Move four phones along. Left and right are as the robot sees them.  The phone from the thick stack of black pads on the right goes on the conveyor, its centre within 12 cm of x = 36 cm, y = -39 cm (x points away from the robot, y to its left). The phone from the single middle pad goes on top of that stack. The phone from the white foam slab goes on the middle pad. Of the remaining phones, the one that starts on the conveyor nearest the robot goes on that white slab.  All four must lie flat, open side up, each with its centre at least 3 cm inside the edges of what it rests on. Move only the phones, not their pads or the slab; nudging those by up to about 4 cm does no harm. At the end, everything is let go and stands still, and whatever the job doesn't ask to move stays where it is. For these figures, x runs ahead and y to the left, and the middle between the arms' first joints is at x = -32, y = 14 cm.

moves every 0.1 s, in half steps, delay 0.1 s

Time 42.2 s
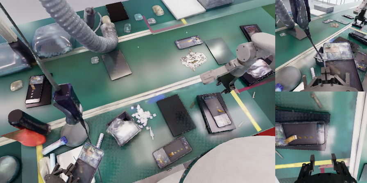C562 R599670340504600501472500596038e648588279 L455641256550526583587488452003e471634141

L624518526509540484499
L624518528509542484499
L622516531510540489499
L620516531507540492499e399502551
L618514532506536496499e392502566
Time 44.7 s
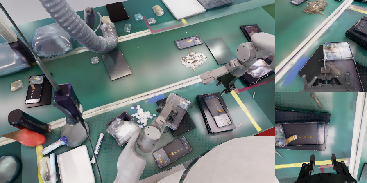C562 R599670340504600501472500596038e648588279 L542685322545554571585500447002e475673211

L501534498
L503522497
L503518497e487498502
L501510498e486498504
L497504501
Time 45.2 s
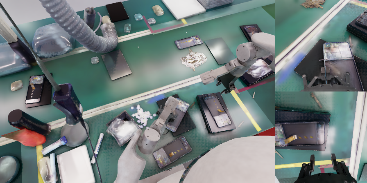C562 R599670340504600501472500596038e648588279 L542691321545555571585499447002e473673209

hold
hold
hold
L502502501500500500516
L502500501500500500516
L500500500500500500513
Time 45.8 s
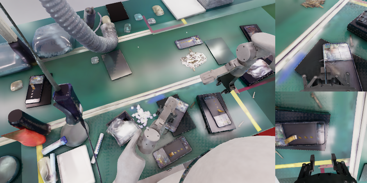C562 R599670340504600501472500596038e648588279 L542691322545555571585500447009e473673209

hold
hold
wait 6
L501488498
L501476498
L501456503
